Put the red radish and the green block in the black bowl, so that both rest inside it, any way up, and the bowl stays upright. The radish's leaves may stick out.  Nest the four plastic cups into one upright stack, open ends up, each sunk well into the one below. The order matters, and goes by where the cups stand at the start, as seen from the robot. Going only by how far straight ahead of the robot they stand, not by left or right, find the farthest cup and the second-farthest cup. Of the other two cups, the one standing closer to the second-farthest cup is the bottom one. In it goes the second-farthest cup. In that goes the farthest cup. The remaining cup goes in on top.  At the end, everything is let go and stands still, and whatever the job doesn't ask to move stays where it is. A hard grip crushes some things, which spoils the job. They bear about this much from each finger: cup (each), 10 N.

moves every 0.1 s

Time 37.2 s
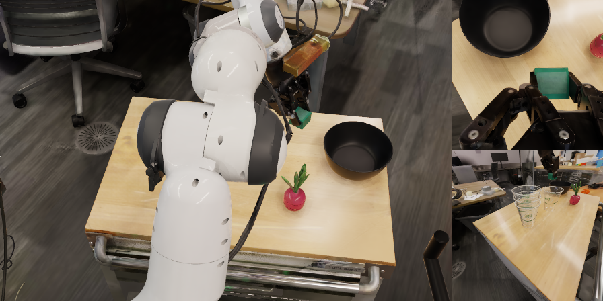C549 R546720474541586469439500421040e495636381

R580513470501500502490
R577514472500500502490
R575515475500500502490
R565514480
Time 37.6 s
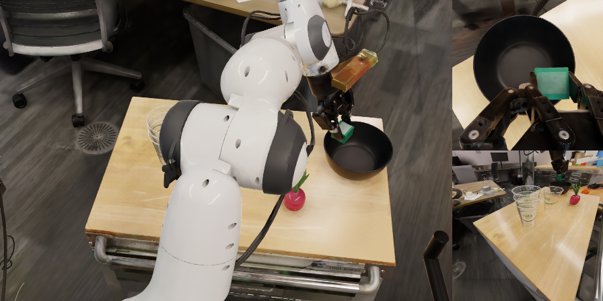C549 R573725465539586468437500423040e503637380

R556512485500500501490
R539507491
R527503496
R514500499
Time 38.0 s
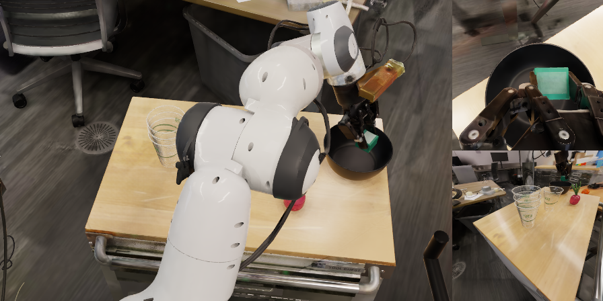C549 R586728462539586467435500424040e508640381

R507498500
R503497499
R502497498
R502497497
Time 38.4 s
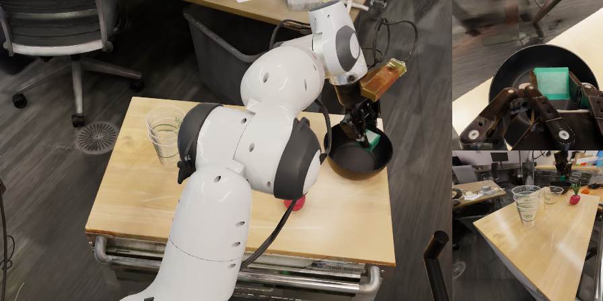C549 R587728463539586467436500423040e508641381

R502498497
R501498497
R499498498
R498498498
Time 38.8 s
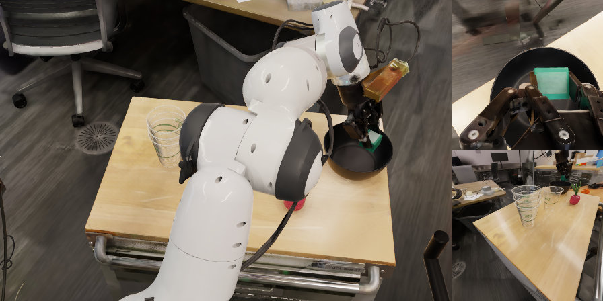C549 R588728463539586468437500423040e509641381

R497498498
R497498498
R498499497
R498501497
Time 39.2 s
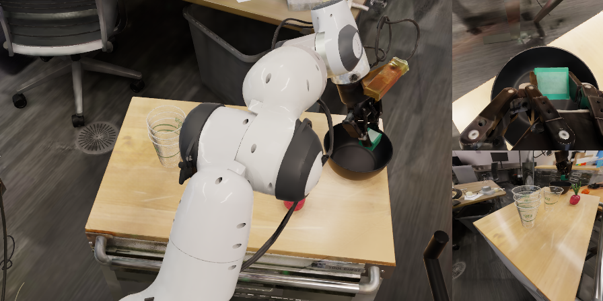C549 R587728463539587468437500422040e509640380

R499501496
R499501497
hold
hold
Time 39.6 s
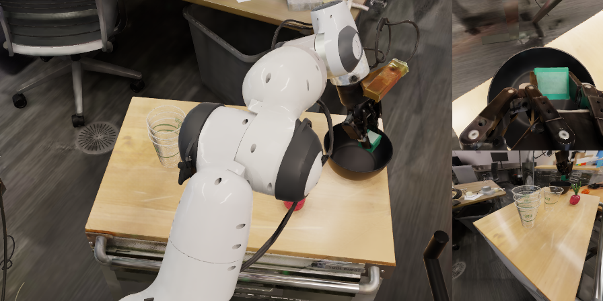C549 R587728462538586468437499422040e509640380

hold
hold
hold
R500508502
R499515502
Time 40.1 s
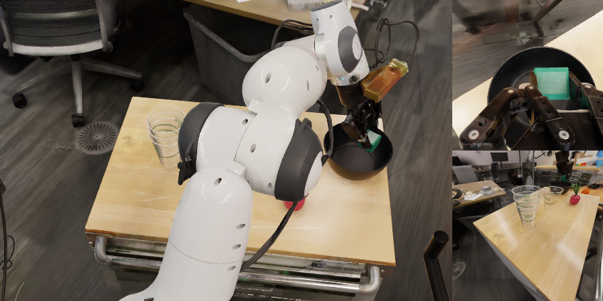C549 R587728462539587468437499422040e509640380

R498532503
R498546504
R499552504
R501552504
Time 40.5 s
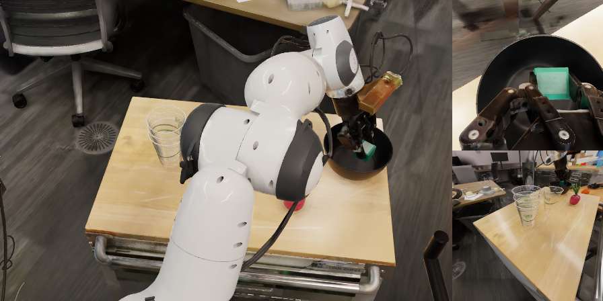C549 R586737462538587469438499422040e509641381

R502541504
R503530504
R504517504
R504509504
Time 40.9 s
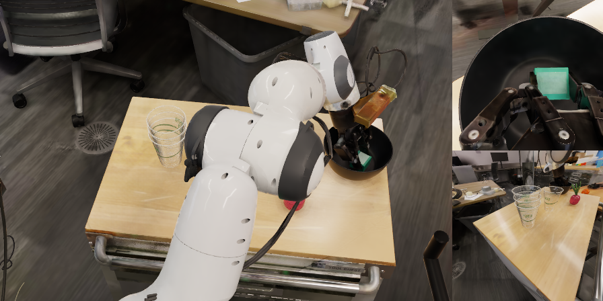C549 R585748462538587468438499422040e510645384

R504504504
R504503504
R504503503
R504503503
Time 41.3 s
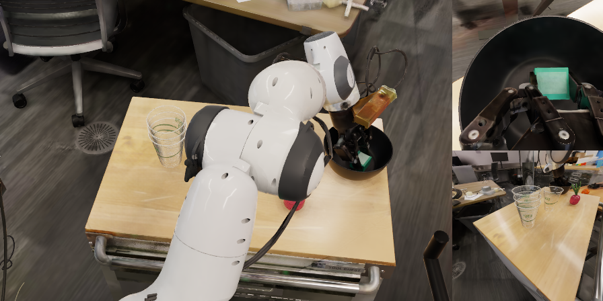C549 R585748462538587468437499422040e510645384

R504503503
R504502504
R503501503
R502501502
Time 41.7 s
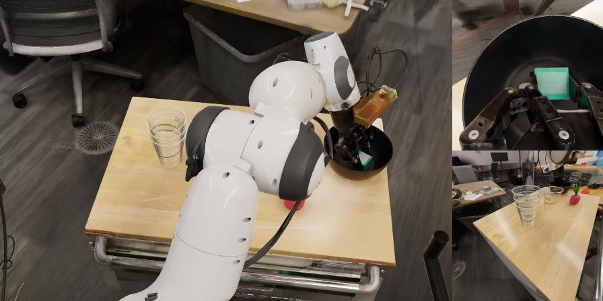C549 R586748463539587468437500422040e511646384

hold
hold
hold
hold
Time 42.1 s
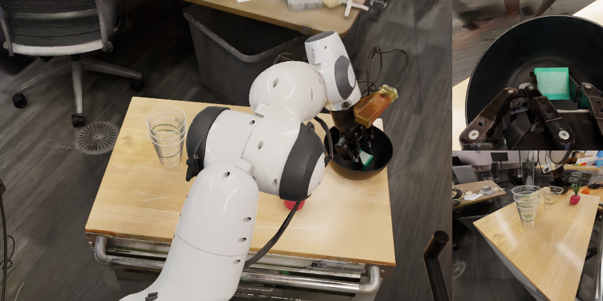C549 R587748463539587469437500422040e511646385

R499501499
R499501498
R499501498499500500514
R499501498499500500513
R499501498499500500513
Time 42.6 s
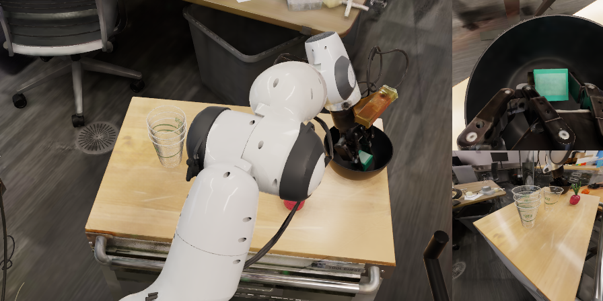C549 R587749463539587468437500423049e511646385

R499499499500500500508
R499490500
R499481501
R498462500
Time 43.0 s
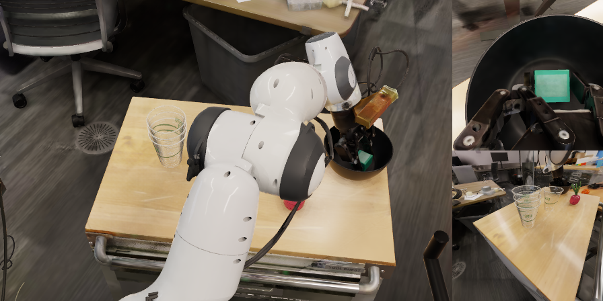C549 R587748463539586468437500423053e511646385

R497445498
R492430495
R487423492
R478434486502506503513
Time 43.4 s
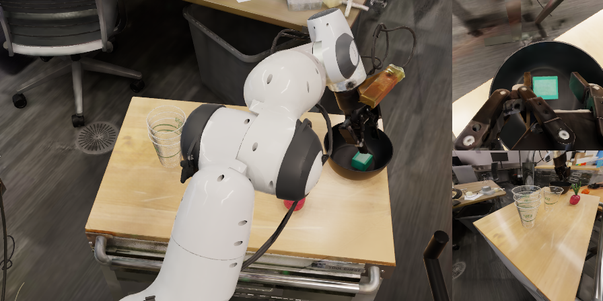C549 R588733464541586468436502423053e509642382

R471448482505513503513
R464466478510525504510
R460478476514534504500
R454488470517541504500
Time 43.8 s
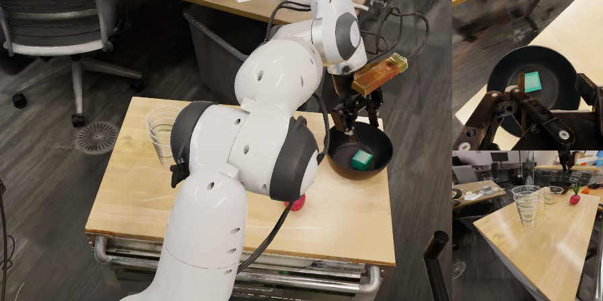C549 R580719460532589468420507441066e506635376

R450492466518544504500
R446495461518545504500
R443496459518545504500
R442497459519545503500
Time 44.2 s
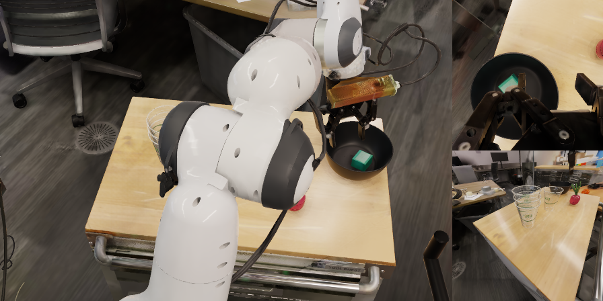C549 R569718453518594470403511477066e503629369

R441498460520545502500
R441499459521546502500
R440499458521546502500
R442499459520544502500
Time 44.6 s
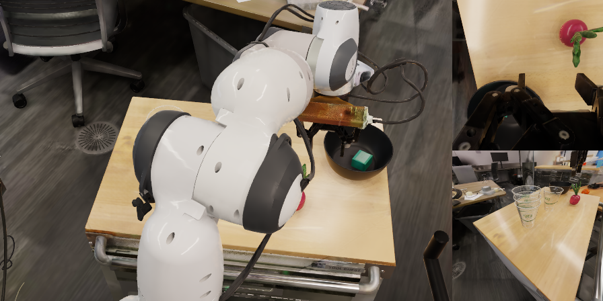C549 R555718444505599484405510530066e496619353

R444499460519541502500
R453499467516532502500
R462499473513524502500
R473499481509515501500
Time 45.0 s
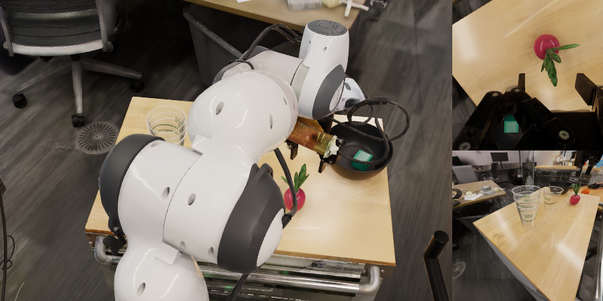C549 R544718436501600495419504558066e490615339

R482500488507509501500
R487500493505505501500
R490501496504503501500
R491501498504502501500
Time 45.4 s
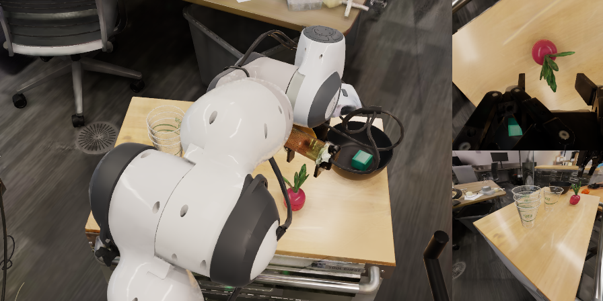C549 R542718434501600497422503562066e488614335

R491500498504501501500
R492499497503501501500
R494498497
R496498498
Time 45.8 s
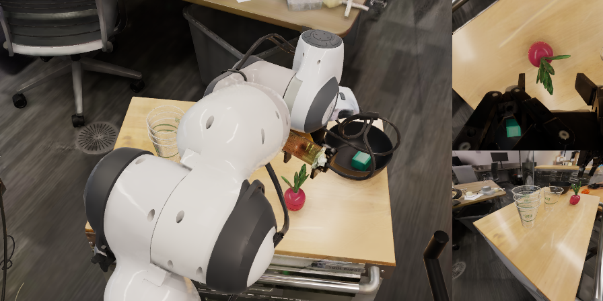C549 R540718433500600500423500563066e487614333

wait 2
R501501502
R501501502
R502501502
R502501502
R502501502
R502501502
R502501502
R502501502
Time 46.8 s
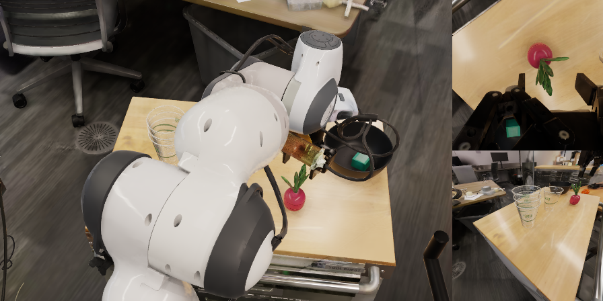C549 R540718433500600500423500563066e487614332

R502500502
R502500502
R501499502
hold
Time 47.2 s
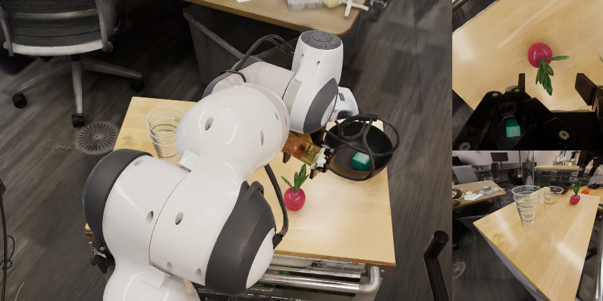C549 R540718434500600500423500563066e487614333

hold
hold
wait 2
R500507500500505500500
R500513500500510500500
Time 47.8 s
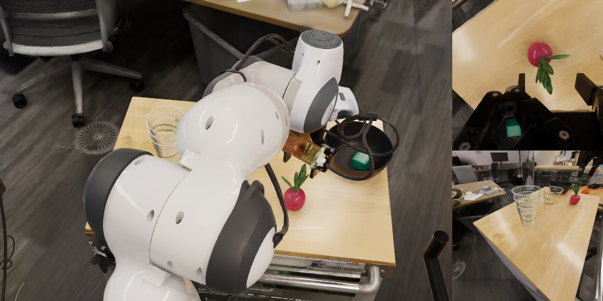C549 R540718434500600500424500565066e487614333

R500529501500514500500
R500542502500516500500
R499548500500512500500
R498547499500507500500
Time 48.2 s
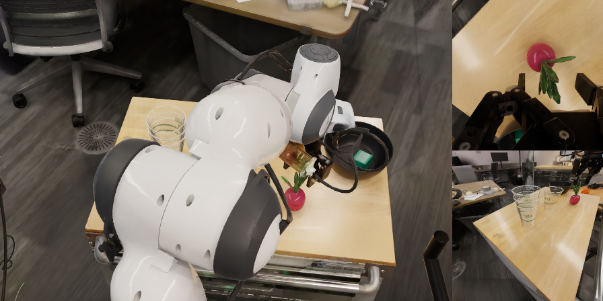C549 R541728435500600499433501574066e489614338

R498537498500503500500
R498527497
R498515497501501500460
R498507497502501500460
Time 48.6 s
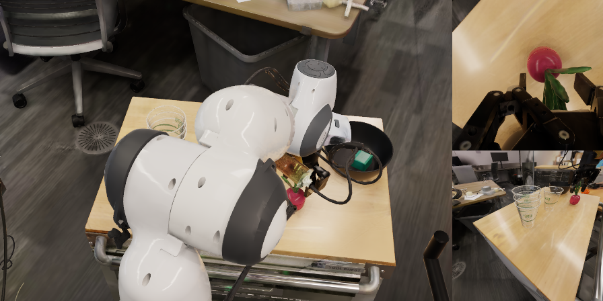C549 R541736435500600499434501575058e491615342

R498503497502501500460
R498501496501501500460
R498501496501500500460
R498501496501500500466
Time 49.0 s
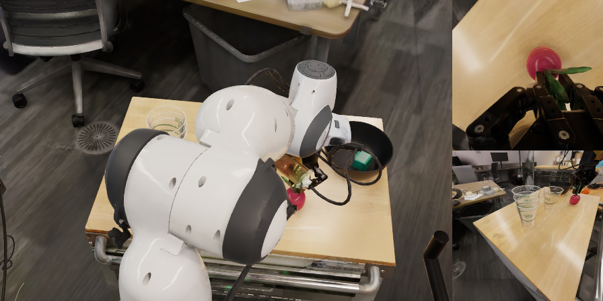C549 R541737435500600499435501576025e491615342

R498501496501500500475
R498500496501500500485
R499499496501500500490
R499499497500500500490
